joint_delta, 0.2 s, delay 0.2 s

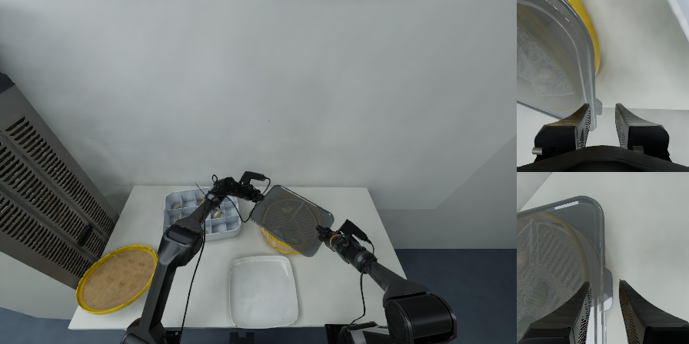R joints 7 82 -34 -31 16 78, 323 -289 92, 57 -7 -82, -58 -75 -34, 27. L joints -22 139 -120 -37 46 24, 521 -28 91, 33 -59 -74, 55 75 -36, 28. Camera -82 17 897, 68 -4 -73, -3 -100 3

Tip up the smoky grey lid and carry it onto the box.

R521513476498504526499 L476489489494519483499
